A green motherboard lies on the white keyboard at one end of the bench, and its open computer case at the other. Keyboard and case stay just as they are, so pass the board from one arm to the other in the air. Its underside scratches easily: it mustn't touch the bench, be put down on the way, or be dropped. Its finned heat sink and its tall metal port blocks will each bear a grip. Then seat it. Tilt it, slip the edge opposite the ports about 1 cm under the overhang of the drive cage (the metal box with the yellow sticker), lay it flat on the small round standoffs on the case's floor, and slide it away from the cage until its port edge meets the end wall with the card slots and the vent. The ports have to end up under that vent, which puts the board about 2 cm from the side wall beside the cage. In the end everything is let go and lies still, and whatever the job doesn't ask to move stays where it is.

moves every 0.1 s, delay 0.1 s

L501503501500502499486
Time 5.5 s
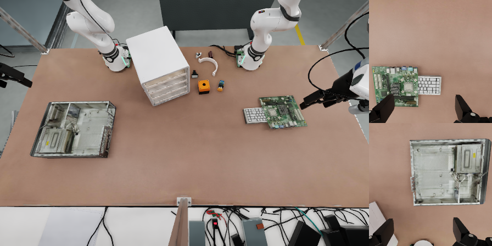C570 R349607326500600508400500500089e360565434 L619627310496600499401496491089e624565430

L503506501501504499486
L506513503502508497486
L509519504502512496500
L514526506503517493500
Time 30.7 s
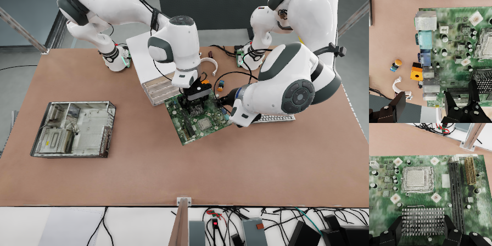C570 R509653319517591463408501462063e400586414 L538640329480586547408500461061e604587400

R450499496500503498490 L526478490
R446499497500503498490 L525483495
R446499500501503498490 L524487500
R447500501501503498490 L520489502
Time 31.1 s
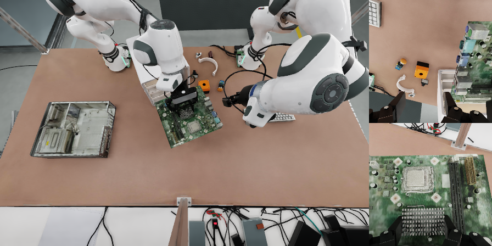C570 R496652316519591462407504464063e392580417 L545633326479586547409500459061e606589398

R449500502501503498490 L517490504
R450500501500503497490 L516491505
R464499502500502498490 L513494505
R464499502500502498490 L510497505
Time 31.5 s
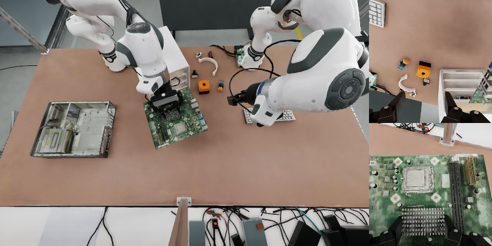C570 R481653315520591463406507468063e384573422 L549630326479586546409500459061e607587399

R464499501500502497490 L508498504
R460499500500503496490 L507499503
R467498499499502497490 L506499503
R464498499499503498490 L506499502
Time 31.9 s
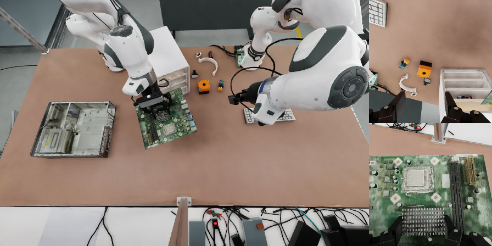C570 R469654314521591463405510470063e380570426 L549630327479586547409500459061e608587399

R463498499500503498490 L506499502
R459498498500503497490 L505499501
R467496498499502497490 L503500500
R465496497499502497490
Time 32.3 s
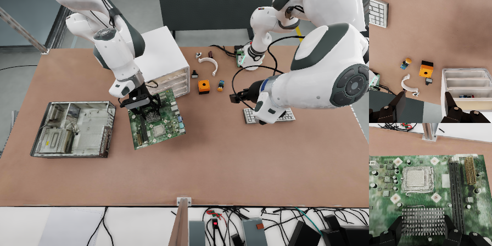C570 R457656314522590463404512473063e376567431 L551629328480586547408500461061e608585400

R464497498499502497490 L499502498
R460498498499503497490 L498502497
R468497498499502498490 L498502497
R466497498499502498490 L498501497
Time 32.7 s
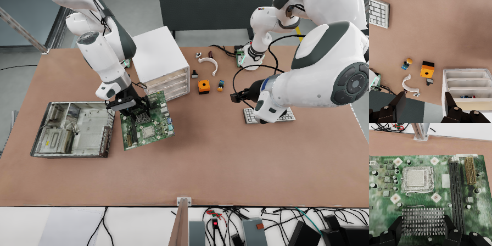C570 R445657313523590463404515476063e373565435 L551629328480586546408500461061e608585401

R466497498499502497490 L498501498
R462498497499503496490 L498500499
R470497498499502497490
R468497498499502498490
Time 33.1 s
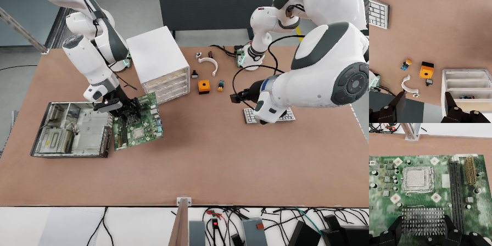C570 R434659312525589463404518479063e371564438 L551629327480587546408500461061e608585401

R467497498500502497490
R463498498500502496490
R471497497499502497490
R469498497499502498490
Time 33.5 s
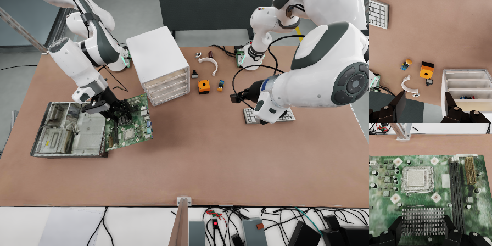C570 R422661312526589463404520481063e369563440 L551629327480587546408500461061e608585401

R469499498499502497490
R465500498499502497490
R473498498499502497490
R471498498499502497490
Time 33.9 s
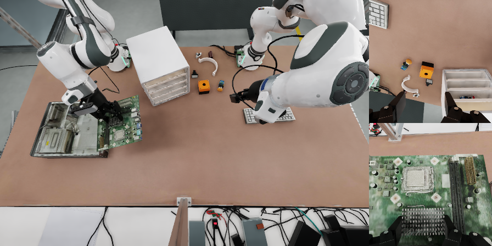C570 R410664311527589462404522484063e367563442 L551629328480587546408500461061e608585401

R470499498499502497490
R465500497499502497490
R473498497
R472499497499501497490
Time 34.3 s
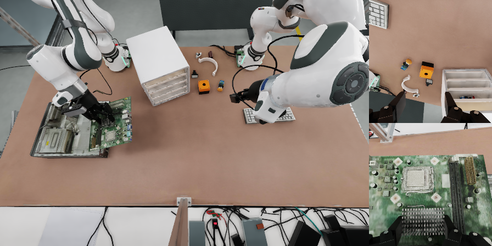C570 R398667311528588462404525487063e366563443 L551629328480587546408500461061e608585401

R472500497499501496490
R467502497500502496490
R474500497500501497490
R473501497500501497490
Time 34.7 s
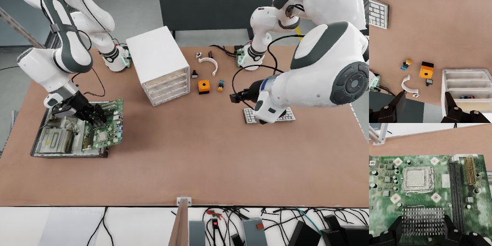C570 R387670311529588461404527490063e364563442 L551629328480587546408500461061e608585401

R473503497500501497490
R469505497500501496490
R477503496501501497490
R475505495501501496490
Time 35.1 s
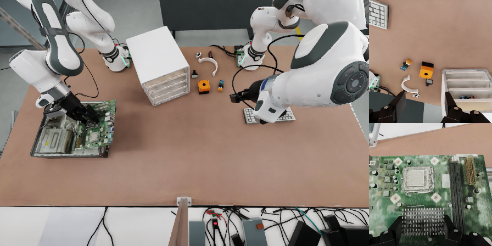C570 R375673312529587460404529493063e362563442 L551629327480587546408500461061e608585401

R475508494501500496490
R470511494501500495490
R477510492502500496490
R475512491502500496490
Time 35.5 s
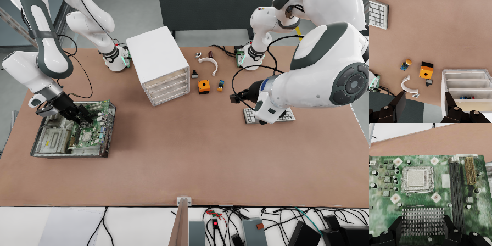C570 R365675314530586459405531496063e361563442 L551629327480587546408499461061e608585401

R474513490502500496490
R474513489501500495490
R479510487501500496490
R482508486501500496490
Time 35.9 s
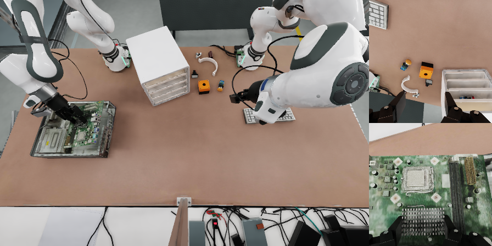C570 R355680316531586459406533498063e359563440 L551629327480587546408499461061e608585401

R486506484501499496490
R490504483500499496490
R491503482500498496490
R493503482500498497490
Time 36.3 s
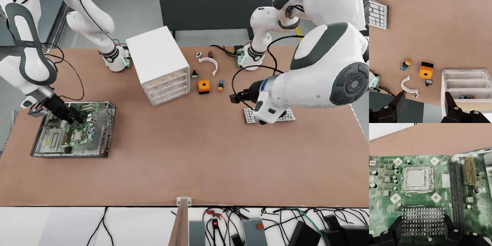C570 R348683317531586459406534500063e358564437 L551629327480587546408499461061e608585401

R497501482501498497490
R498501482501498497490
R498500482500498496490
R497500482500498496490
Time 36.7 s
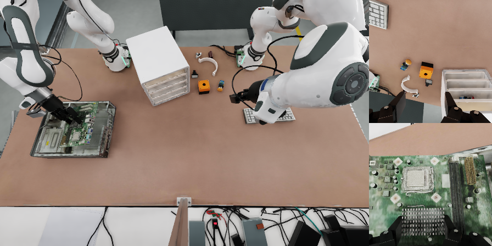C570 R345685316531586459406535501063e357564436 L551629327480587546408500461061e608585401

R496501483500498497490
R498500483500498497490
R501499482500498497490
R504498482500498497490
